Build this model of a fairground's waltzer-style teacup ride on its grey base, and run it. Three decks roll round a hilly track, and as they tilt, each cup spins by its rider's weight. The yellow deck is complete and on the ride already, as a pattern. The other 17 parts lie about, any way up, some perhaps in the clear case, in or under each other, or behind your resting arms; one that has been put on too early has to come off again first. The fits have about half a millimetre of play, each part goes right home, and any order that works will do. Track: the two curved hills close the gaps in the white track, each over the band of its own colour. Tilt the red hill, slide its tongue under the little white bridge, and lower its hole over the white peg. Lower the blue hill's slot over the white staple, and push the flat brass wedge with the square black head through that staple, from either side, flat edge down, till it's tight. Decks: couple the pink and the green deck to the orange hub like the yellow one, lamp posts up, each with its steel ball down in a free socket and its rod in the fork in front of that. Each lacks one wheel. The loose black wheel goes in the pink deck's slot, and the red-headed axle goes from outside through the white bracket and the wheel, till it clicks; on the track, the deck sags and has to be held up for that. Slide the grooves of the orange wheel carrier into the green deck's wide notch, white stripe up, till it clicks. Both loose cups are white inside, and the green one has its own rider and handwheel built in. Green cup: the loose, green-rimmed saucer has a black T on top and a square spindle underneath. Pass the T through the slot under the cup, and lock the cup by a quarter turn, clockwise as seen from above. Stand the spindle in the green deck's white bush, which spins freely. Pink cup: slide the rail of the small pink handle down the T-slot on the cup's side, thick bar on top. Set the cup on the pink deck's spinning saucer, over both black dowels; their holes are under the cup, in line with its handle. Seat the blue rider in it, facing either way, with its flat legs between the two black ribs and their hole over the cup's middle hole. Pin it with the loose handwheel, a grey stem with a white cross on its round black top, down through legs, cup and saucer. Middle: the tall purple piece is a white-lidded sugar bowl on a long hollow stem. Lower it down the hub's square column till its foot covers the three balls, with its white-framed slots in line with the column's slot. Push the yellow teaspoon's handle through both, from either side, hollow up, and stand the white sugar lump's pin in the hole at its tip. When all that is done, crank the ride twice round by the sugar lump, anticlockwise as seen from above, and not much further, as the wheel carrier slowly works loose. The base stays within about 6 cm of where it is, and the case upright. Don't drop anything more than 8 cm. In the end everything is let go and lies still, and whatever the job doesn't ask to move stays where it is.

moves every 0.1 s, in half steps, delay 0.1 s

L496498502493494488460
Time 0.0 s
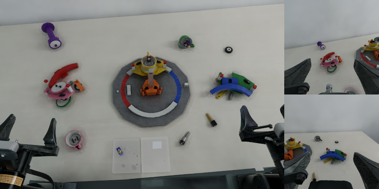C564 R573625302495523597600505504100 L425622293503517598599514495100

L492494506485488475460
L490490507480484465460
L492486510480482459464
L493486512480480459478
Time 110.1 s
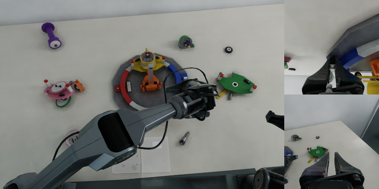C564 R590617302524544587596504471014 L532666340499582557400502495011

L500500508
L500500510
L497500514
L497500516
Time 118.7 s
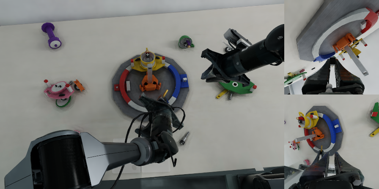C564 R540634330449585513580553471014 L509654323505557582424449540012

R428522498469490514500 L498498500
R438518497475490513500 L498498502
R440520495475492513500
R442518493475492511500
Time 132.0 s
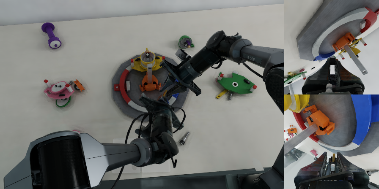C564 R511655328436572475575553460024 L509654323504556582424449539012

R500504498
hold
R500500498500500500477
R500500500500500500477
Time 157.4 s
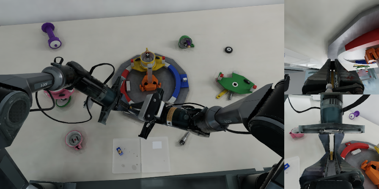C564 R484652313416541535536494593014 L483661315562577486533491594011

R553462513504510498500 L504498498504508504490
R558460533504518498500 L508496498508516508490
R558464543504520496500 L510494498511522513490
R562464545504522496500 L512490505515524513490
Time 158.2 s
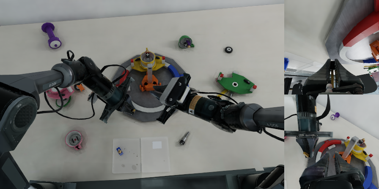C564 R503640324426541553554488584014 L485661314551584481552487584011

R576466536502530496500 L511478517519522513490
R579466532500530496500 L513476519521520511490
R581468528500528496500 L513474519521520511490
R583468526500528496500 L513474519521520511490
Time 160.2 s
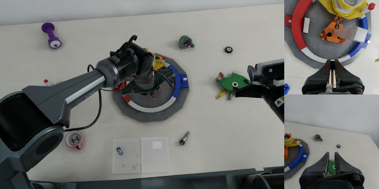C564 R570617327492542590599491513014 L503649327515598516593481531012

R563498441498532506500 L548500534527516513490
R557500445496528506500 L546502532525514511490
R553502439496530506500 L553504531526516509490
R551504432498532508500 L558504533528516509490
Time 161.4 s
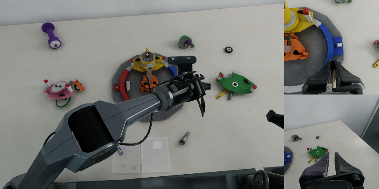C564 R590617302524544587596505471014 L529658335506587549600496496012

L572494504526518499490
L572492506526516497490
L564494501524514497490
L554494501520512497490
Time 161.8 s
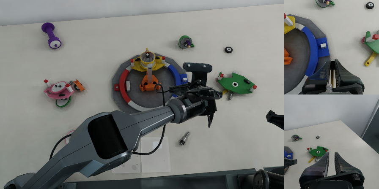C564 R590617302524544587596505471014 L539661334509581558599499486012

L544494502516510497490
L538490504514508495490
L530486503512506495490
L522490505508504494490
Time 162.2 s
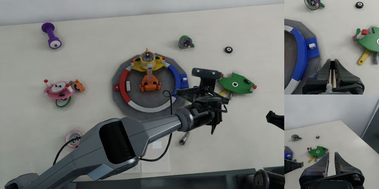C564 R590617301524544587596504471014 L544664333512577563598501480012

L518494507506504494490
L516496507506502494490
L514498507506502494490
L512496507504502494490
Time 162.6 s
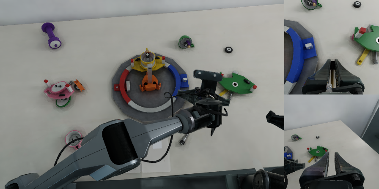C564 R590617301524544587596504471014 L546665333513576564598501479012

L512492507504502494490
L508490504
L506490504
L506490504
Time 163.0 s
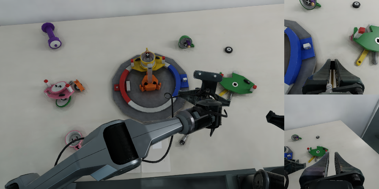C564 R590617301524544587596504471014 L546666333514575565598500479012

L506488504
L506490504
L504492502
L504492502
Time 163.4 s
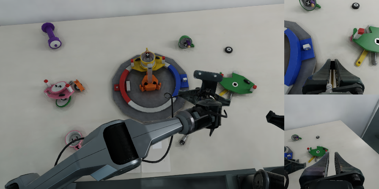C564 R590617301524544587596504471014 L547666333515574565598500478012

L502494500
L502494500
L502494500
L502496500
L502496500
L502496500
L500496500
L502496500
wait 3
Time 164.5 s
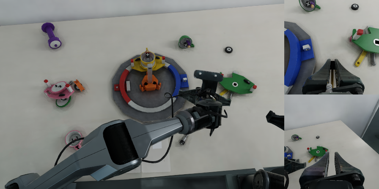C564 R590617301524544587596504471014 L547665334515574566598499478012

hold
L498506502500500498490
L498512502500500494490
L498512502
L498518500498500494490
L498520500498500494490
L496520500
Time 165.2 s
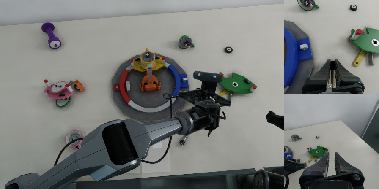C564 R590617301524544587596504471014 L548666333518573566597495478012

L496520500
L494514500
L494512502
L494512500
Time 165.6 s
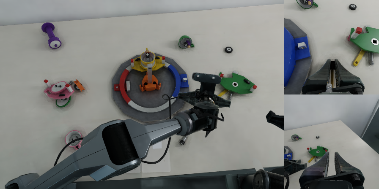C564 R590617301524544587596504471014 L549667333520573566597493478012

L494512500
L494512500
L494512500
L494510500
L494508502
L496506502
L498504502
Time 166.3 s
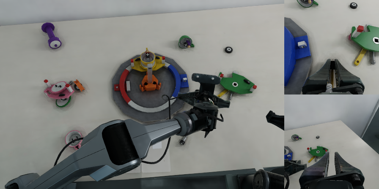C564 R590617301524544587596504471014 L548668333520573565597494478012

L498504502
L498504502
L498504502
L498504502
L498504502
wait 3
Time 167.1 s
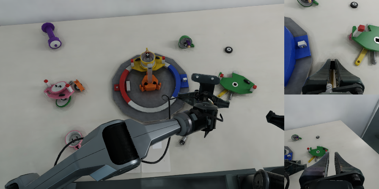C564 R590617301524544587596504471014 L548669333520573565597494478012

hold
R500500500500500500513 L500500500500500500514
R500500500500500500513 L500500500500500500510
R500500500500500500507 L500500500500500500506
hold
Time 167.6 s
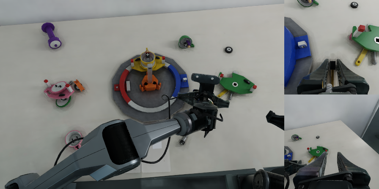C564 R590617301524544587596504471026 L548669333520573565597494478021

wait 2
R487502517490494509500 L498492490
R476504533479490519500 L495482482
R464508548469486524500 L489462473
R457510556465486526500 L486440469
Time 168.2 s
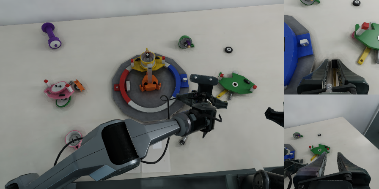C564 R588618304519551584596507474026 L546669332518574565598495479021

R459514552467490524500 L477422485
R464516546469494518500 L468416498
R466518542471494515500 L461416510
R466522540471494513500 L451420516
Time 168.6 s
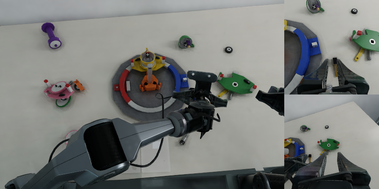C564 R581620312506568573596516478026 L542658330519573566597494478021

R464524540472494509500 L447424517
R460526540472496509500 L445424515
R471518529482498507500 L466446508
R471522527480498505500 L464446506
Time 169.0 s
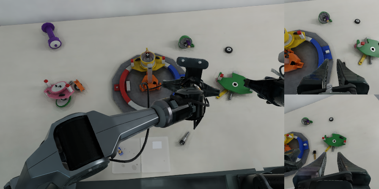C564 R575624318499578562596519478026 L533646334519573566598494479021

R464530530476496503500 L456444502
R456534536472496505500 L446436503498502498500
R469526526480498503500 L462448504
R467534522478498499500 L460448502
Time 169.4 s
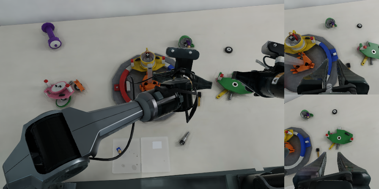C564 R570629323496586551595519477026 L526638336519573566598494479021

R457538524476496499500 L452446498
R448546529472498499500 L440440497500504496500
R465534522478498499500 L458450498
R463538518478498497500 L456452496
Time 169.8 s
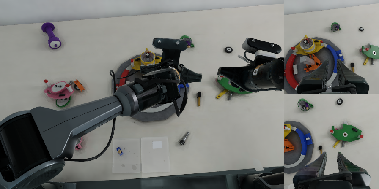C564 R563635327494592539596516476026 L517630336520573565597493479021

R457548516476498495500 L450452492
R445558517472498495500 L438444489
R461542512480498495500 L456456492
R464544508480498493500 L452458490502502496500
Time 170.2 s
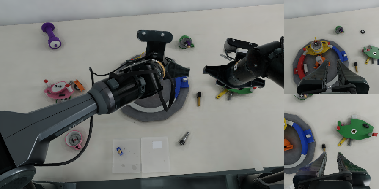C564 R555643330495596527596512476026 L508623336521573566597492478021

R458552506478498493500 L443460483
R450562506474498491500 L433452481504502496500
R466546502480500491500 L455460486
R478540501488500493500 L455462484504504496500
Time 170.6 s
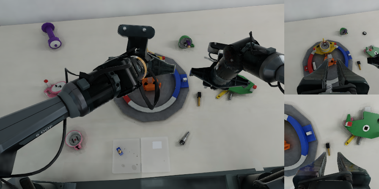C564 R548651331497599515597506476026 L498617334521572567597492478021

R486540503492500496500 L447462479504504496500
R486546505492498496500 L433458475504504496500
R490534505496498496500 L453466480
R492518508 L453470476504504496500
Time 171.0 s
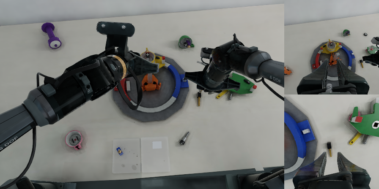C564 R546657330500600509597502475026 L488611332522570568597491478021

R494506508 L447472469504504496500
R496504508 L434468465506504496500
R498504506 L455472474506504496500
R498504506 L455476472506504496500
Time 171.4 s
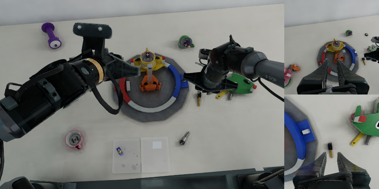C564 R546658331500600509597502475026 L478607327523568569597491477021

R498502504 L448478465508504496500
L436478457508504496500
L456482468506504496500
L458486464508504496500
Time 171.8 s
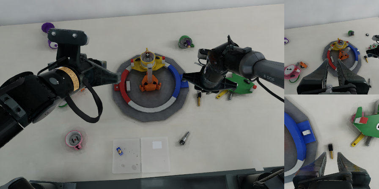C564 R545659331501600510597502476026 L468604322524565572597491476021

L452488458510504497500
L440490449512504499500
L460490462510504498500
L462496460510504498500
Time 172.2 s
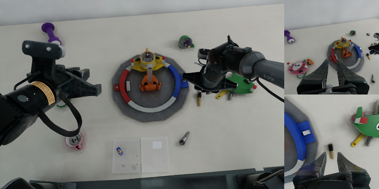C564 R545659331501600510597502476026 L459603315525562575596492475021

L456502454512502499500
L447504443514502499500
L464502458512502497500
L468508458514504499500
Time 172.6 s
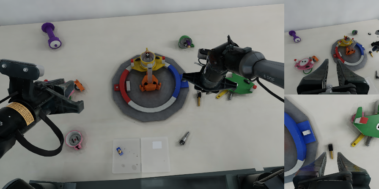C564 R545659331501600510597502476026 L450604308524557578597494475021

L466514452516504499500
L463522448518502501500
L470516458516502501500
L480514467514502501500
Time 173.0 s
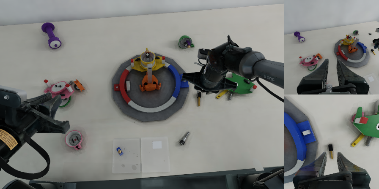C564 R545659331501600510597502476026 L443607300524551583597496474021

L485514473514502503500
L487514477514502503500
L491512482512502501500
L493508486510500500500
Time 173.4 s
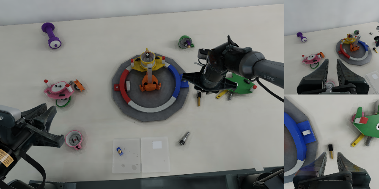C564 R545659331501600510597502476026 L440611295524546586596499474021

L495504490510500500500
L497502490508500502500
L497504490508500502500
L499504488508502500500
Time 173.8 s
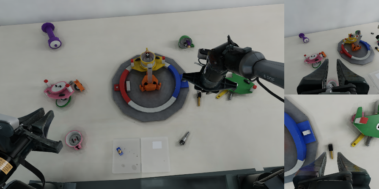C564 R545659331501600510597502476026 L438612293523543587597501474021

L502502490506502500500
L504498494
L506496498
L506494498
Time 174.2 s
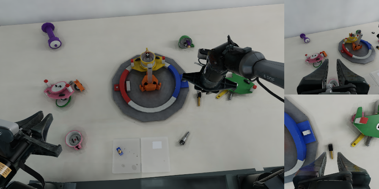C564 R545659331501600510597502476026 L437614292522542588597503474021

L506494498
L506494500
L506494500
L504496500
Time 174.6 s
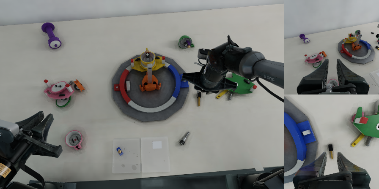C564 R545659331501600510597502476026 L438613292523541588596502474021

hold
hold
hold
hold
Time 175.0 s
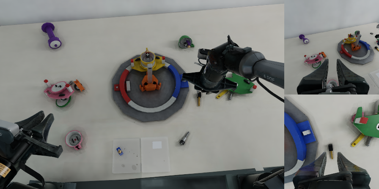C564 R545659331501600510597502476026 L438613292524541588596502473021

hold
hold
hold
hold
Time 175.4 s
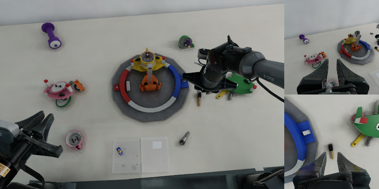C564 R545659331501600510597502476026 L438613292524540588596502473021

hold
hold
hold
R500510502500494502500
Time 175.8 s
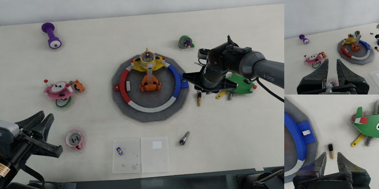C564 R545659331501600510597502476026 L438613292523540588596502473021

R498518502500486504500
R498526502500480506500
R498532498498478504500
R500536496498486504500
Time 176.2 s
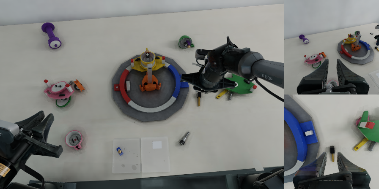C564 R544661333498599511599504484026 L438613292523540588596502473021

R502534496498494502500
R502528496
R504524496
R504522494
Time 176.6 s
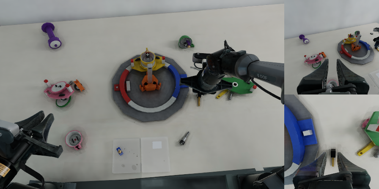C564 R544666333497599511599505489026 L438613292523540588596502473021

R504522494
R504520494
R506518494
R506518494
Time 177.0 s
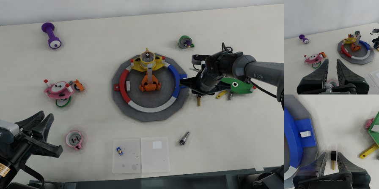C564 R544668333497599511599505489026 L438613292523540588596502473021

R506514492
R506510492
R506506492
R506506492
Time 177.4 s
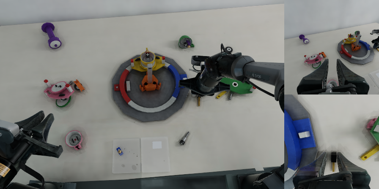C564 R544669333496599511599505489026 L438613292523540588596502473021

R506506492
R504506494
R502504496
hold
hold
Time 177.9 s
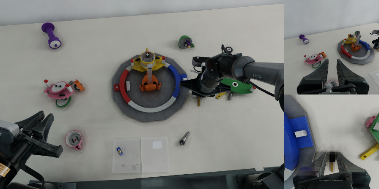C564 R544670333497599510599505488026 L438613292523540588596502473021

R500500500500500500474
R500500500500500500474
R500500500500500500488
R500500500500500500490
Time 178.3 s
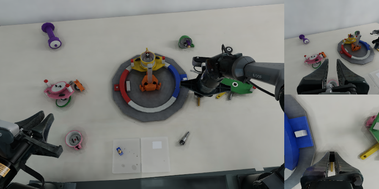C564 R544670333496599510599505488012 L438613292523540588596502473021

R500500500500500500490
R500500500500500500490
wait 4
R500490498
R500482498500500502490
R500468498
R498456496
R494446510500498500490
R487440527500496500490
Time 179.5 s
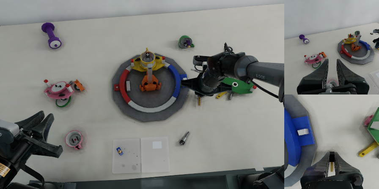C564 R544667332496599510599505488012 L438613292523540588596502473021

R475450553502492500490
R469464567502488498490
R473482553500490498490
R473492551498488496490
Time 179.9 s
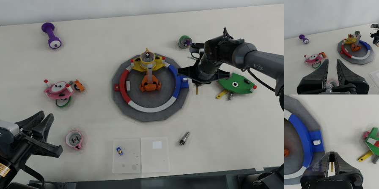C564 R541661341495599511600506492012 L438613292523540588596502473021

R473494557498486496490
R471494559500486496490
R471496557500486496490
R474496549500488494490
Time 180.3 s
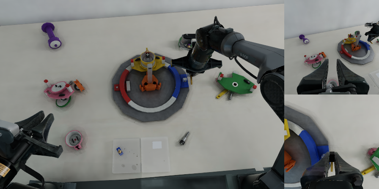C564 R536662351495599511600505498012 L438613292523540588596502473021

R476498541500488494490
R478498535500488496490
R482498531500490496490
R485498527500490496490
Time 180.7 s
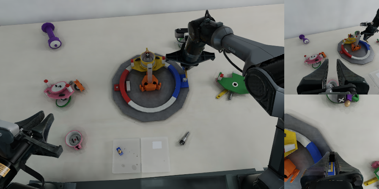C564 R533663358496599510600504503012 L438613292523540588596502473021

R485496521500492496490
R489494513500494496490
R492496504500494496490
R494500498502494496490
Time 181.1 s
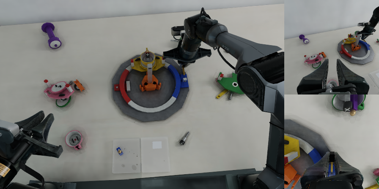C564 R531664362496599510600504505012 L438613292523540588596502473021

R496500494502496496490
R499502488
R498502490
R498498492
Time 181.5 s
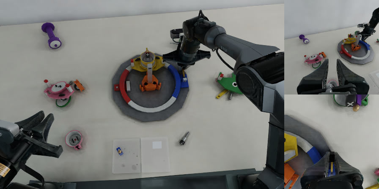C564 R531666360497600508600502507012 L438613292523540588596502473021

R498492496
R498494496
R498494496
R498494496
